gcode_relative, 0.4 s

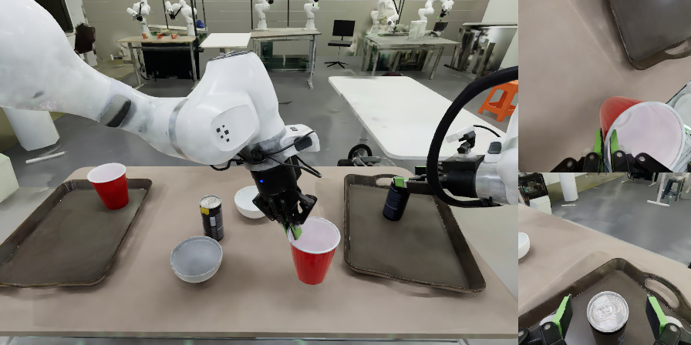R 512 -429 139, 74 53 -42, 58 -81 0, 85. L 313 -123 140, -8 -31 -95, -50 -81 31, 7. Camera -107 -62 551, 84 1 -54, 1 -100 0

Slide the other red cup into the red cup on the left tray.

T1 G91 G1 X0.1 Y-1.2 Z3.0 A-0.1 B0.0 C0.0 S85.4
T2 G91 G1 X0.0 Y-0.2 Z2.4 A0.0 B0.0 C0.0 S6.7
